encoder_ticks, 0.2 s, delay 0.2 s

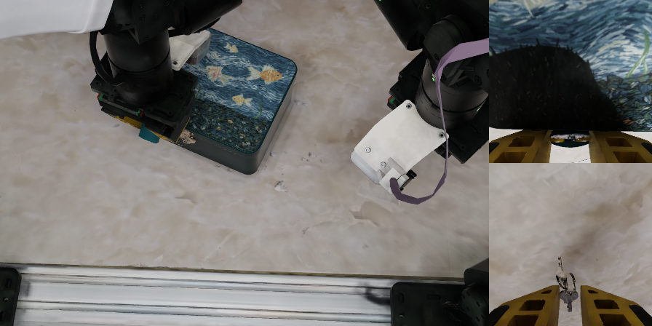R joints 30 70 49 -66 11 -105, 184 -240 103, 14 -15 -98, 71 70 -1, 12. L joints -51 103 74 -65 3 -28, 190 65 74, -8 4 -100, -37 -93 0, 23. Camera -104 -49 709, 37 1 -93, 4 -100 0
2387,2845,2601,1299,2177,850,12,1470,3222,2892,1305,2078,1729,23

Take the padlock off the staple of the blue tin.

2387,2845,2601,1299,2177,850,0,1469,3250,2906,1287,2089,1729,0
